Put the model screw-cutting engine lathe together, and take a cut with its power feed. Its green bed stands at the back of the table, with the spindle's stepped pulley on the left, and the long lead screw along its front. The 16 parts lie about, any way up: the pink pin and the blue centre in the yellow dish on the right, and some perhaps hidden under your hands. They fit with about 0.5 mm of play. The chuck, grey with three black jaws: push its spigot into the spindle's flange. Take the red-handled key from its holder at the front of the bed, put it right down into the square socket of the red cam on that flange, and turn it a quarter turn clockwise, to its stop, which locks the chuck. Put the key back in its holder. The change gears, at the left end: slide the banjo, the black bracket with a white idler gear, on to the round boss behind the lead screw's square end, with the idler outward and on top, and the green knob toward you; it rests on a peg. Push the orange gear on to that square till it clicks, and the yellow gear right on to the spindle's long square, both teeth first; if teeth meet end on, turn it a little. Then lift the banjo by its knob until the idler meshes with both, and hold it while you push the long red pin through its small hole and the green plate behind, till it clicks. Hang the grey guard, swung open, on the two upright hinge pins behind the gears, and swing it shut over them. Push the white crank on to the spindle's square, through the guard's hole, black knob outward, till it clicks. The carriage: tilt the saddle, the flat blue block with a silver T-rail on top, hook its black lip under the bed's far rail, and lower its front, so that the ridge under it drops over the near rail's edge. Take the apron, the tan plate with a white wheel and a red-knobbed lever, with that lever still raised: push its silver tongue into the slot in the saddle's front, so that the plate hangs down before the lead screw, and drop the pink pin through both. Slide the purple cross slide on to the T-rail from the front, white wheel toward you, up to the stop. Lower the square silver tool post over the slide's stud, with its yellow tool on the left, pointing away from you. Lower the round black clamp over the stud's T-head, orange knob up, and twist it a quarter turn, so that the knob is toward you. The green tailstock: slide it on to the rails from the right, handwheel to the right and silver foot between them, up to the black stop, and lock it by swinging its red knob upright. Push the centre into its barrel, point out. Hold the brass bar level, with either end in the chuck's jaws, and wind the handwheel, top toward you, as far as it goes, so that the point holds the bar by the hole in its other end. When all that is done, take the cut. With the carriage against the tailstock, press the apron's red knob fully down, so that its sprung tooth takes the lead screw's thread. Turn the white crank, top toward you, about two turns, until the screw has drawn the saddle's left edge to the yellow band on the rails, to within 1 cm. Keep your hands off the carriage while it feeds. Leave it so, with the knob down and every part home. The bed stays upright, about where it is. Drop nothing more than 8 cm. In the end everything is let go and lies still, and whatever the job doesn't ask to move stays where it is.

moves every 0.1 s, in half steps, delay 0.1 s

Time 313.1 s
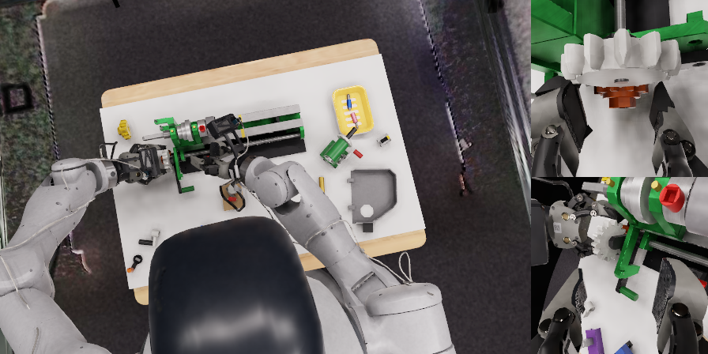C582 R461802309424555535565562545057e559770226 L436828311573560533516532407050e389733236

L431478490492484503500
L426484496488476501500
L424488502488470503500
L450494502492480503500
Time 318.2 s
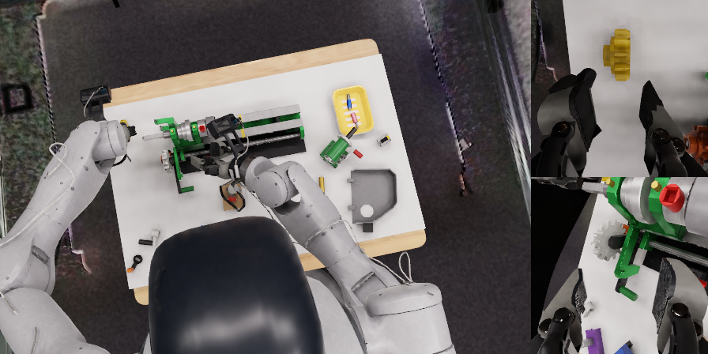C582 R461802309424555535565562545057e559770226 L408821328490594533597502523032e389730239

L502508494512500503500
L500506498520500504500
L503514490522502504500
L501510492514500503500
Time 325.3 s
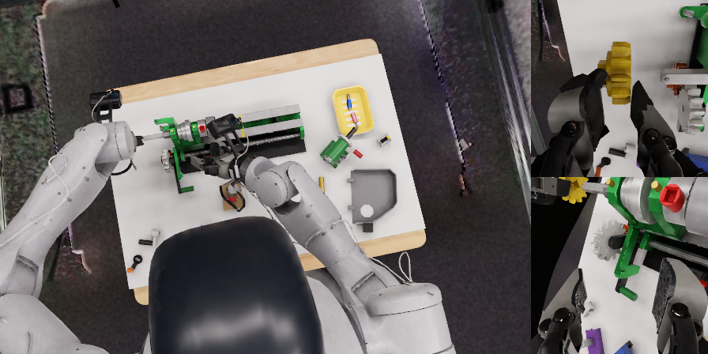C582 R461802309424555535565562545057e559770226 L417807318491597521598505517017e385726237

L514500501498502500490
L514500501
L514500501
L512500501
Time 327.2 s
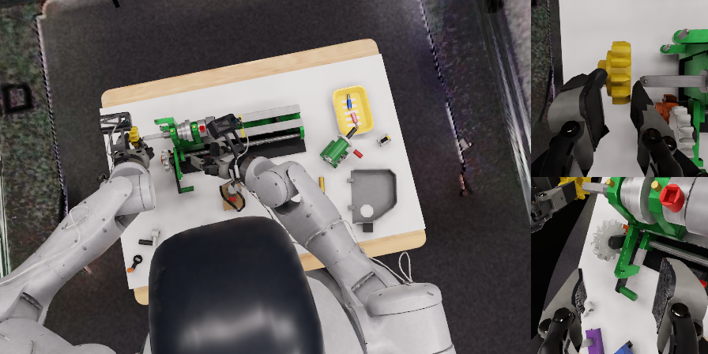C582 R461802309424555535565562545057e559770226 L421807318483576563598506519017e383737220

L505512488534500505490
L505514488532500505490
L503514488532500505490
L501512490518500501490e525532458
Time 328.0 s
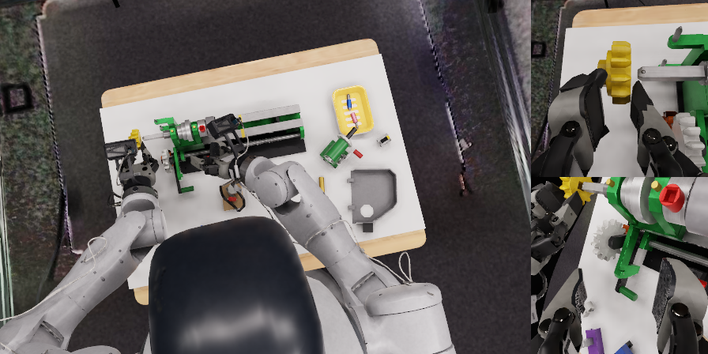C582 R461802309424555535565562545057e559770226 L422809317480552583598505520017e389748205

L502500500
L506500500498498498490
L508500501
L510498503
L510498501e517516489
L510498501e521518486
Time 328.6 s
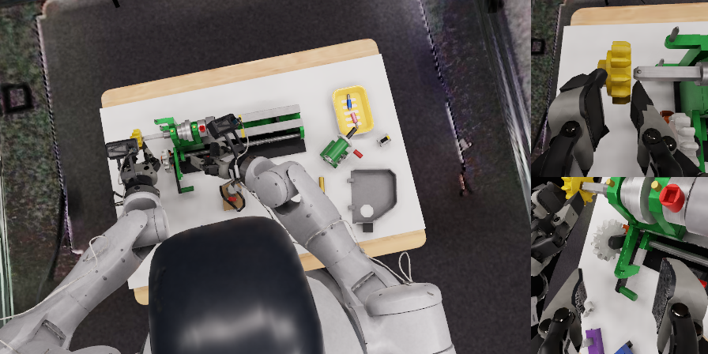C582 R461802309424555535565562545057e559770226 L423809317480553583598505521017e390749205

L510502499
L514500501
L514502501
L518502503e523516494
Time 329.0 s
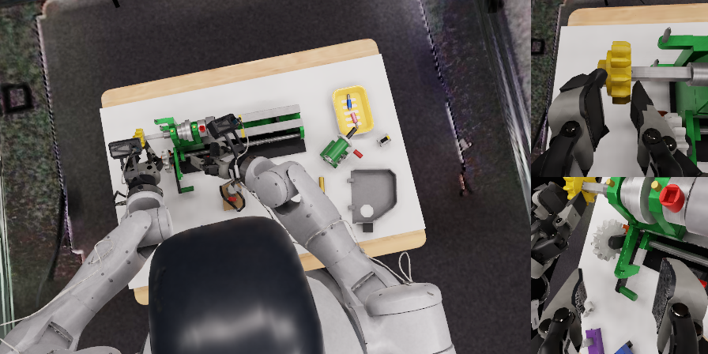C582 R461802309424555535565562545057e559770226 L425809317479553582598505522017e393751204

L518500503e523518490
L520502500
L514502499
L514502499
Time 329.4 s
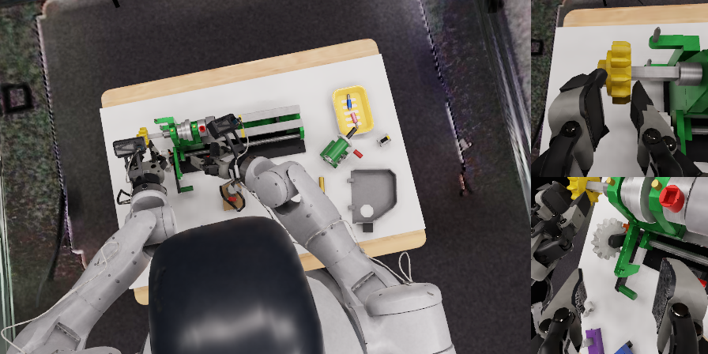C582 R461802309424555535565562545057e559770226 L427809318479553583598505521017e396754203

L518502501e523516490
L520502502e529520488
L516502499
L522500500
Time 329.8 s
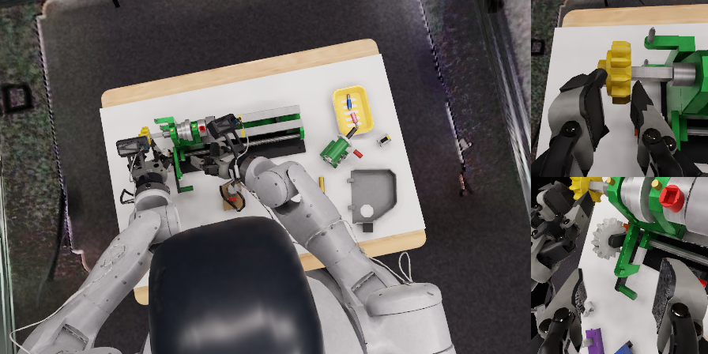C582 R461802309424555535565562545057e559770226 L428809318478552582597505522017e399756202

L528500502
L528500502e529516490
L500500500500500500490
L500500500
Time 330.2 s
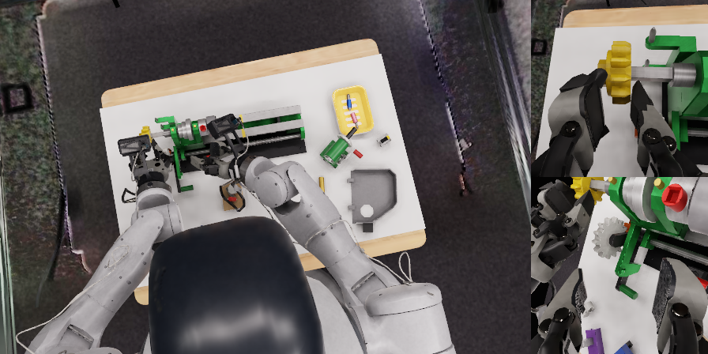C582 R461802309424555535565562545057e559770226 L429809318477552582597506523017e402757201

hold
hold
L502500496500504500490
L502500494500506498490
L508500495
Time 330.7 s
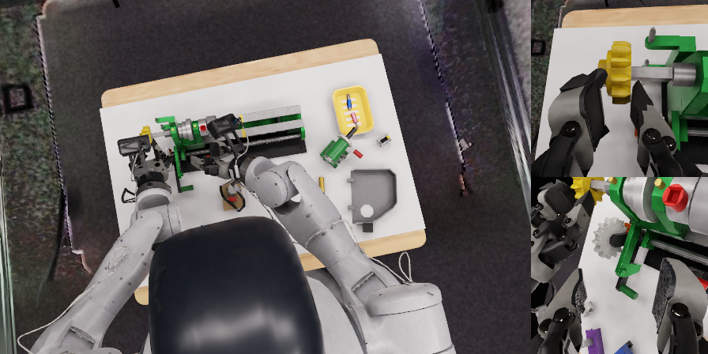C582 R461802309424555535565562545057e559770226 L429809318478552582597506522017e403758200

L514500497e521510488
L520500500e529514488
L526500500
L532500503
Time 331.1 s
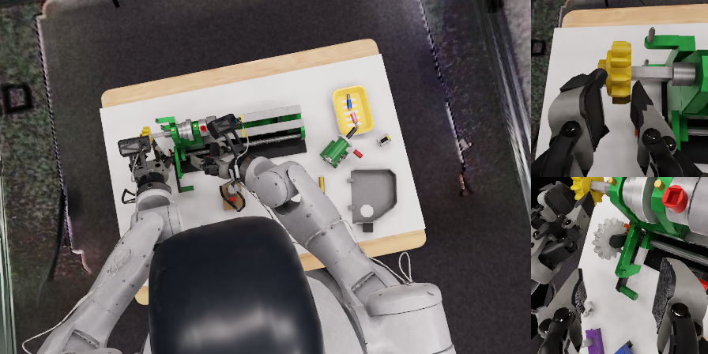C582 R461802309424555535565562545057e559770226 L429809318477552582597506523017e405759198

L538500503500506496490
L536500503500506496490e527512492
L538500501500506496490e531514490
L536500501500506496490
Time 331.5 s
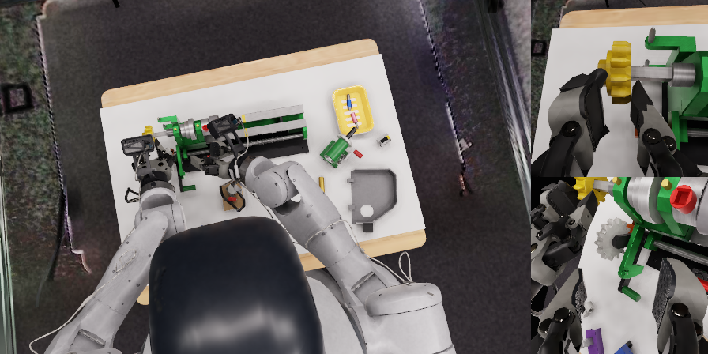C582 R461802309424555535565562545057e559770226 L431809319477552582597507523017e408760198

L530500500498506498490
L528500500498506498490
L530500500500506496490e525510492
L532500501500506496490e529510488
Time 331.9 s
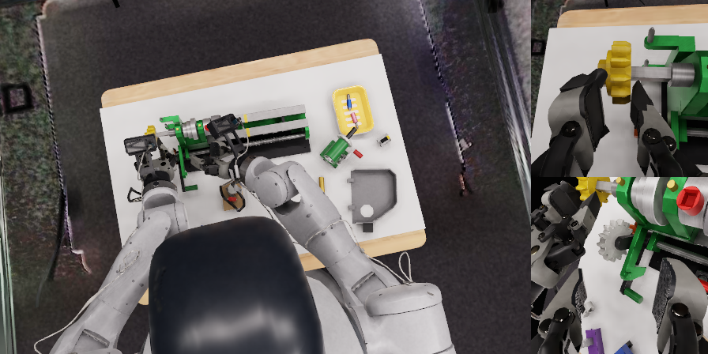C582 R461802309424555535565562545057e559770226 L432809319477552582597507523017e410761198

L532500501500504496490
L530500500
L528500500
L528500500500506496490
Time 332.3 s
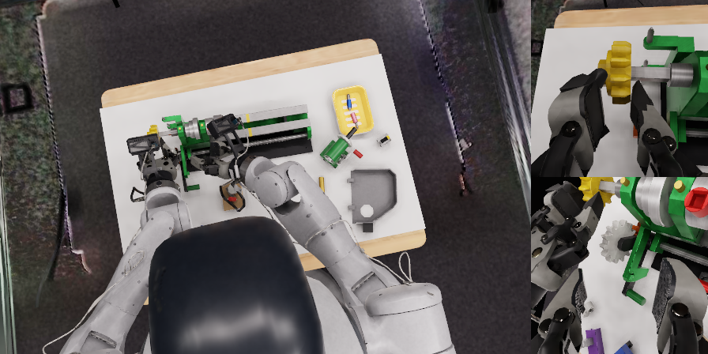C582 R461802309424555535565562545057e559770226 L433809319477552582597507523017e413762197

L526500500500506496490e512504495
L526500498500506496490e512504495
L524500498498504496490
L522500498
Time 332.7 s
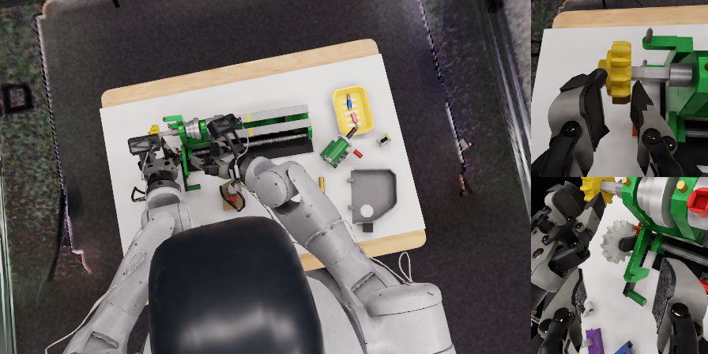C582 R461802309424555535565562545057e559770226 L435809319478552582597506522017e414763197

L514500499
L510500499
L510500499
L508500499
L508500499
L506500500504504498490
L502502502510504495490
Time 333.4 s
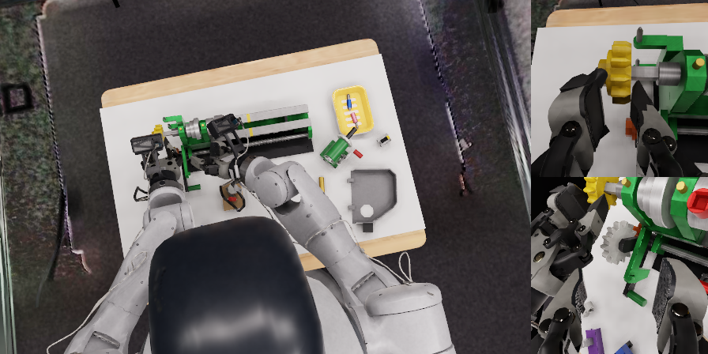C582 R461802309424555535565562545057e559770226 L437809319480552583598505521017e415763197

L502502500508500497490
L506502500
L512500503
L516500503
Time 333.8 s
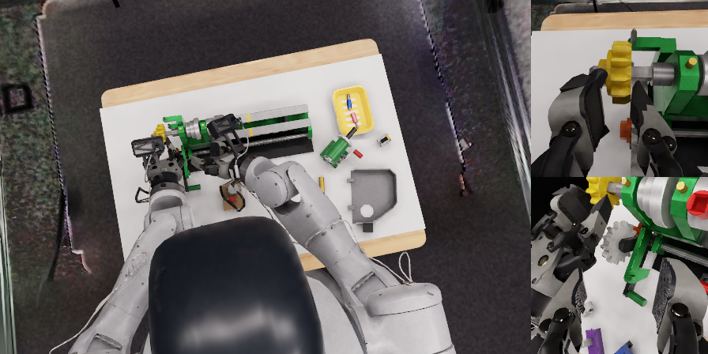C582 R461802309424555535565562545057e559770226 L438809320481549585598502521017e416763195

L514500503e518504495
L514500501e518504495
L512500501
L508500501
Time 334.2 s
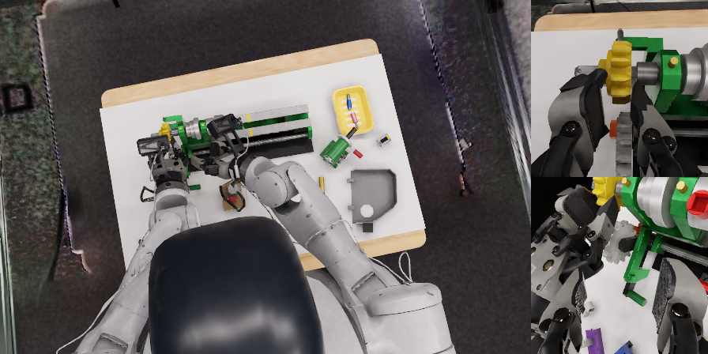C582 R461802309424555535565562545057e559770226 L440809320481549585598502520017e419764195

L508500501
L508500501
L508500501
L508500501
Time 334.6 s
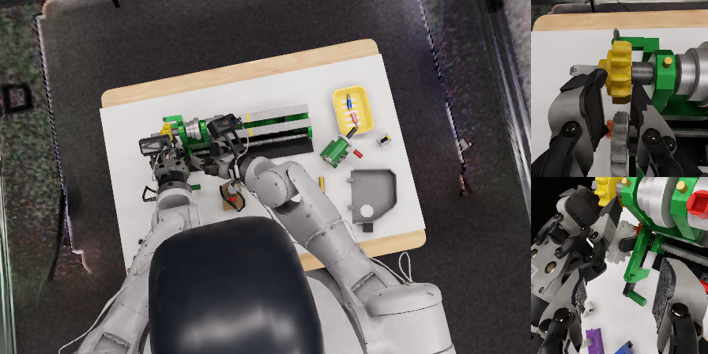C582 R461802309424555535565562545057e559770226 L441809320481549585598502521017e420764196

L510500503e514504495
L510500501e514502495
L510500501
L510500501
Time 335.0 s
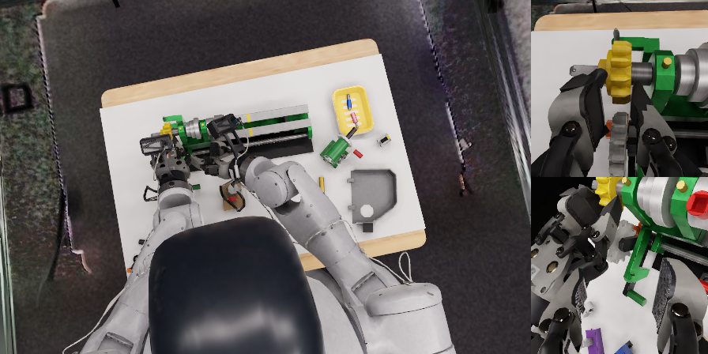C582 R461802309424555535565562545057e559770226 L442809321480549585598503522017e422765196

L508500501
L510500501
L510500501
L510500499
L510500499
L508498501492504495490
L506498500482502495490
L506496500478502494490
L506496500478502496490
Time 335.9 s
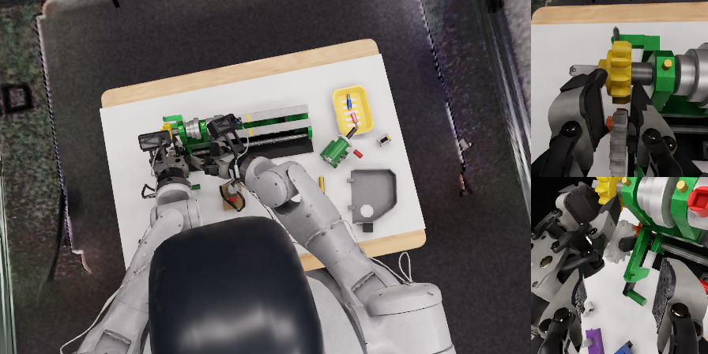C582 R461802309424555535565562545057e559770226 L441809321481556581598502521017e420764198

L506498500488502499490
L506498500
L506500498
L506500498
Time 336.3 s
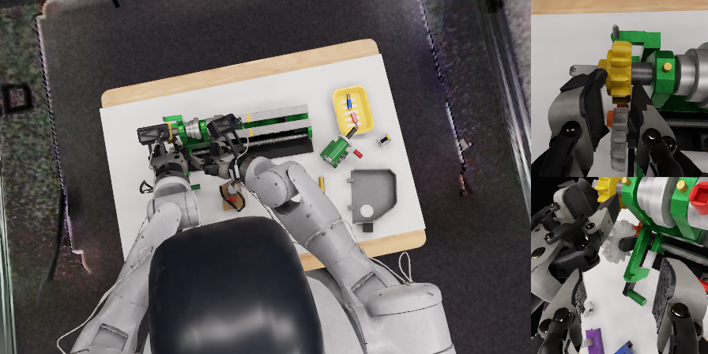C582 R461802309424555535565562545057e559770226 L441808321482562576598503521017e419764201

L506500500
L506500500
L506500498
L506500498
L506500498
L506500500
L506500500
L506500498
L506500498
L506500500
L506500500
L506500500
L506500500
L506500498
R500500500500500500460 L506500498500502498514
R500500500500500500460 L506500500500502498508
R500500500500500500463 L504500500500502500505
R500500500500500500482
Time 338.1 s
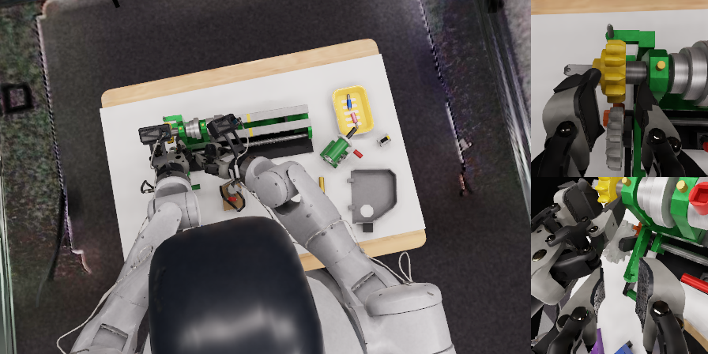C582 R461802309424555535565562545020e559770226 L443808321483562576598502520026e419764201

R500500500500500500494
hold
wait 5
R512496503498498498500 L504486480
R523492508494496498500 L507470462
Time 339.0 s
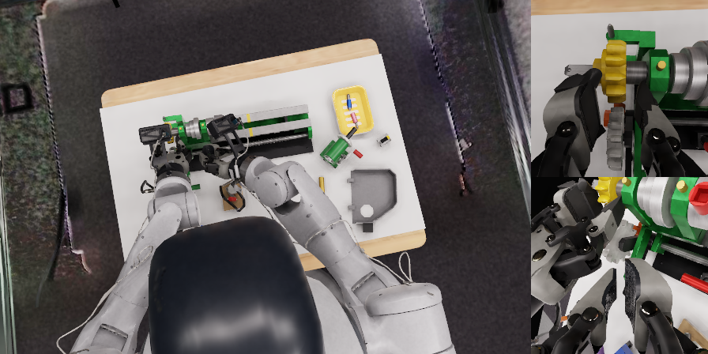C582 R461802308424555535565562545006e559770226 L442808320483562576598503520025e419764200

R533486517494498496500 L513470463504506502500
R535486517496498496500 L512476471509514507500e489496461
R531486515496498498500 L512486481513522515500e485494463
R533488515494498496500 L509492489515524517500
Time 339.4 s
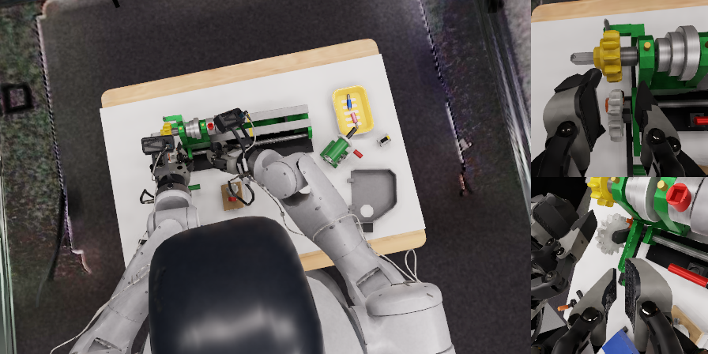C582 R466800310424558530565562543006e562770229 L445802314486557581599506513025e415763194

R533488515494498496500 L513494493517526517500
R533490517496498498500 L515494491516528519500
R533496515496500498500 L515498489515528519500
R535498515496500498500 L515500491515528517500
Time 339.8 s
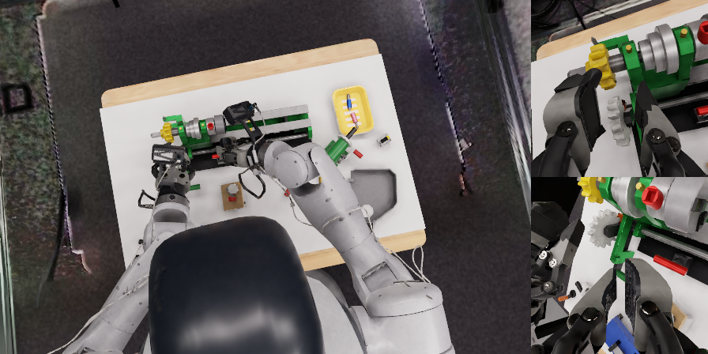C582 R472799312425561526566563542006e564769232 L448799314496545589598519495025e409760190

R535496515496498498500 L517500491517528517500
R535496517496498496500 L517500489517528517500
R535500515 L519502487515528517500
R535500515496500498500 L517502489515528519500
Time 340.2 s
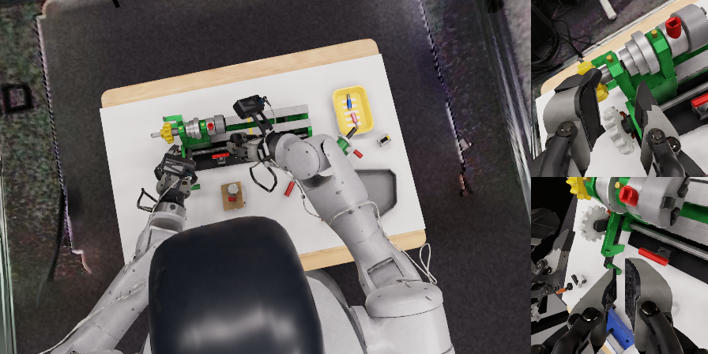C582 R479798314426563523566563541006e567769234 L452798312511534594592533478025e403757189

R535504513494498498500 L519500491515528517500
R535502515 L521500494517528517500
R535502515496500496500 L521500492517530517500
R535504513 L521502492515530517500
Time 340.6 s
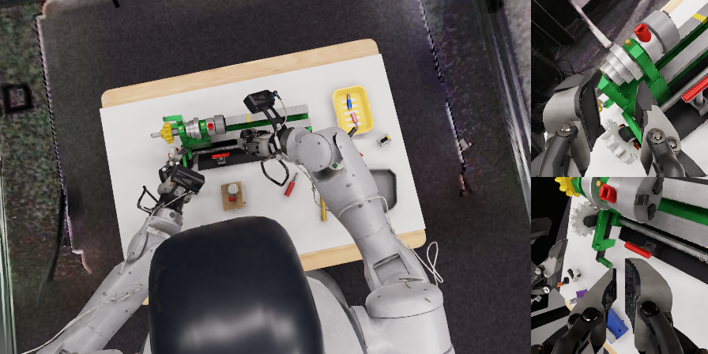C582 R485798316427565520567563539006e570768236 L457798310527525593580548464025e398754190

R535502515496500498500 L521500492515530517500
R535504515496498498500e526488520 L525500492515530517500
R535504517496498498500e530486521 L525502492515528517500
R537506515 L525502492515528517500
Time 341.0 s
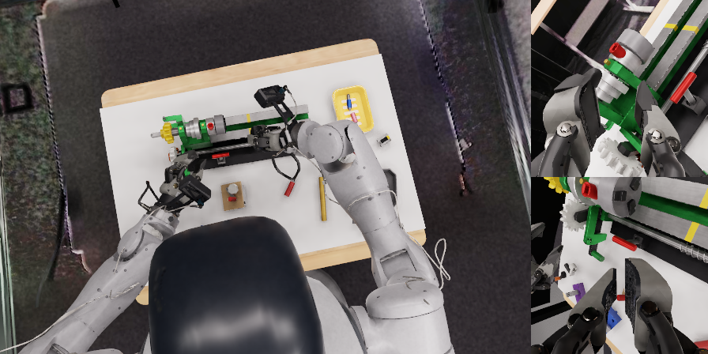C582 R491798318427566517567564538006e573766239 L462798308545519587564561454025e394752193

R535506511496498496500 L525504490515530519500
R535506513 L525504492515530519500
R535504515496500498500 L527504492513530517500
R535506513496500498500e530482521 L527502492513530517500
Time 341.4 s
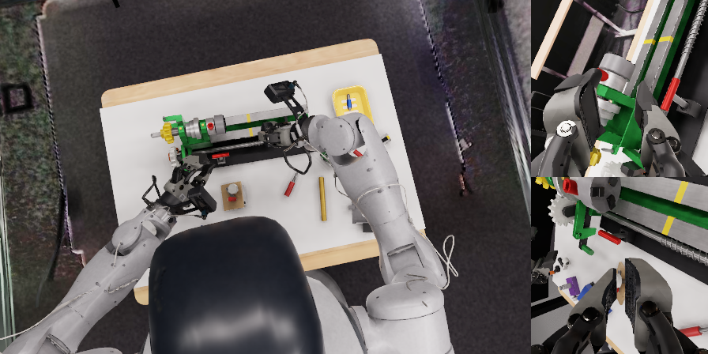C582 R497800320428568514567564537006e577764241 L468798306561517578544574449025e391750198

R535504515496500498500e534480523 L527502492513530519500
R537508513496498494500 L529504490513530519500
R535508513496498496500 L529504490515530519500
R533506513496498498500 L529506490513530519500
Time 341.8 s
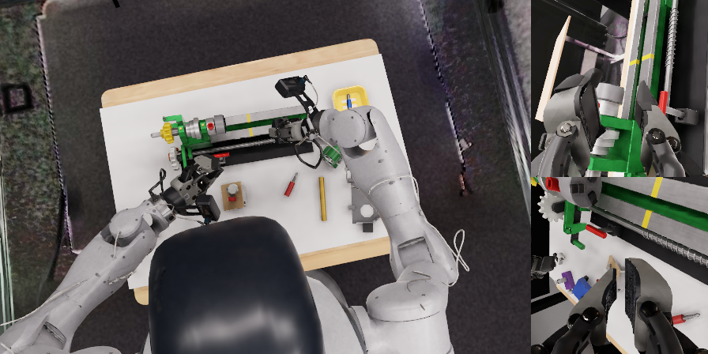C582 R504801322429569512568564536006e582761244 L475799303574520564522583449025e390749204

R535506513e527480518 L531506492513530519500
R535506515496500498500e531478519 L533504493513530519500
R539510511496498494500 L533504491512528521500
R535508513496498496500 L533504491512528521500
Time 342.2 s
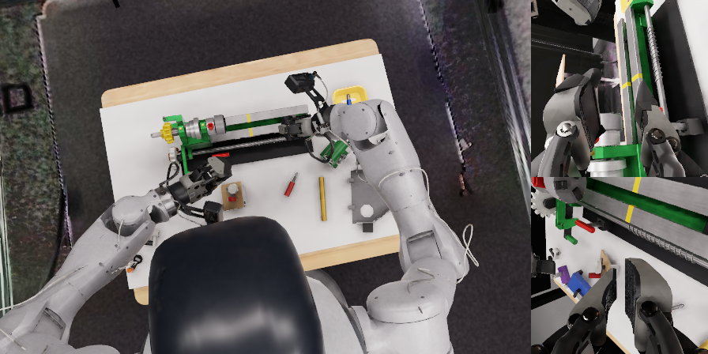C582 R510802324430570509568564535006e586759247 L481801301583527548498589454025e390747211

R531508513496498498500 L533504489510530521500
R533508513496498498500e523478518 L533504491510528521500
R533508513496500498500e526474520 L533506493512528521500
R539512513496500494500 L535506491512528521500
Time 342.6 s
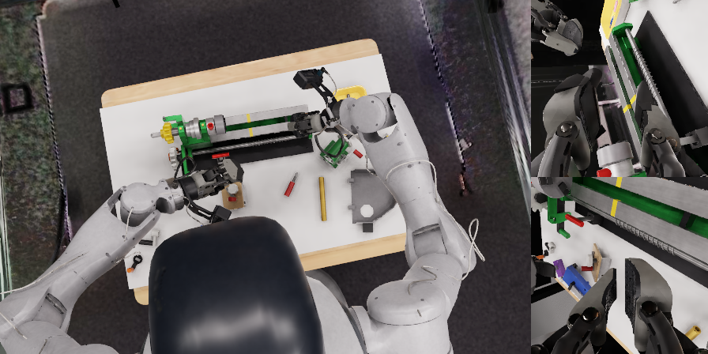C582 R516803326430571506568564534006e588756250 L488803298587537533475590464025e390746219

R535510513496498496500 L533506491510526523500
R533508513496498498500 L533506489510526525500
R531510513496500498500 L537506489512528525500
R531512511494498498500e516476519 L537506489512528523500
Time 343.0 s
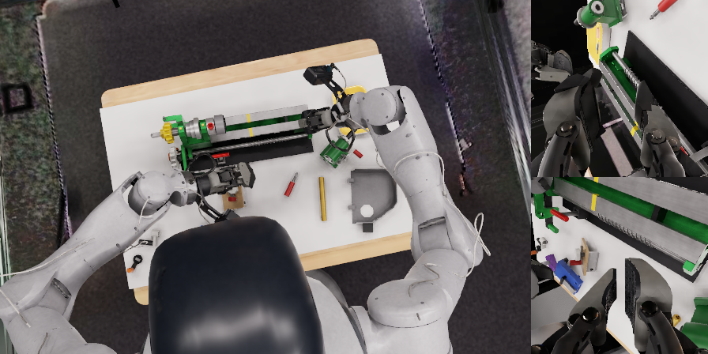C582 R522805328432573503570564533006e591753253 L494806295584551520453585478025e393744227

R531514511494498498500e518472524 L535508489512526525500
R537516513496500494500 L533510491512524527500
R533514511496500496500 L535508489512524527500
R531512511496498498500 L535508487512524527500
